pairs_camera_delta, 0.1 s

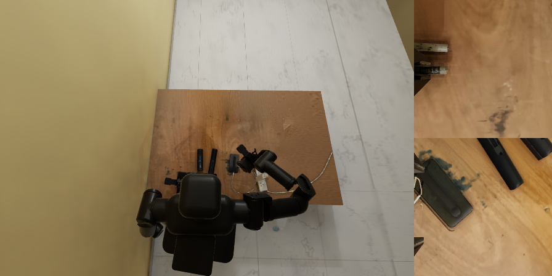R 261 159 1356, -23 6 97, 71 -67 21, 71. L -217 363 1440, -29 26 92, 11 -95 30, 9. Camera 1509, -1 -30 -95

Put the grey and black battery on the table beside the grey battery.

R: position x=+0 y=+0 z=+0 grip=+1 | L: position x=+1 y=+0 z=+7 rotation rx=+0.2 ry=+0.2 rz=-0.3 grip=-9
